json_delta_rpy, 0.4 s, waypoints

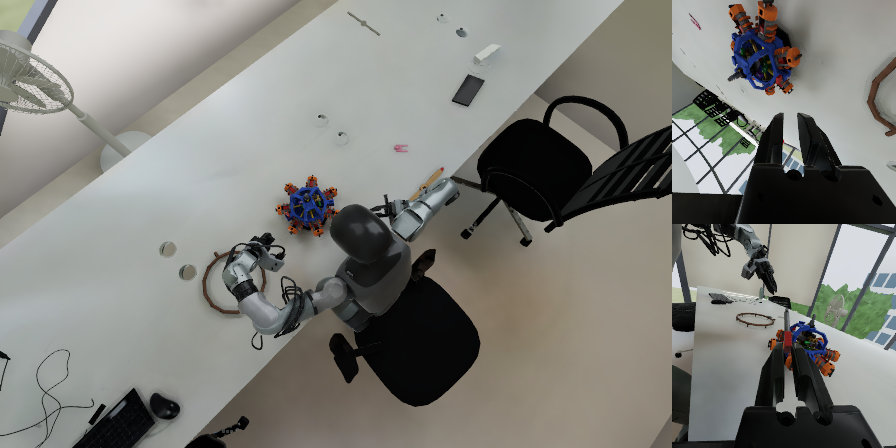R 135 -141 152, 55 83 8, 81 -56 20, 7. L 287 168 201, 35 -54 -76, 5 83 -56, 15. Camera -76 196 1235, 23 -20 -95, -68 -74 -1

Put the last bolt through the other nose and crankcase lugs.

{"right": {"position": {"x": 3.0, "y": 22.8, "z": 9.4}, "rotation": {"roll": -10.7, "pitch": -17.3, "yaw": 25.1}, "grip": 0.00}, "left": {"position": {"x": 0.0, "y": 0.1, "z": 0.2}}}
